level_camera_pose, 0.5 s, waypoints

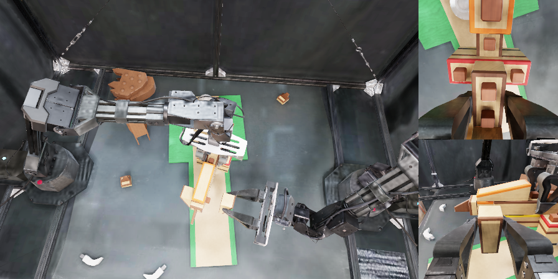R 57 695 166, -96 1 27, 27 0 96, 31. L 17 702 281, -2 100 -2, 96 2 -27, 31. Camera 867, 1 90 44, 100 -1 0
R514674291404501527527500596031 L504676320498600498596502473031

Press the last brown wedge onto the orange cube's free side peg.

R511676292404501528528501596000 L504675321498600499596501474000
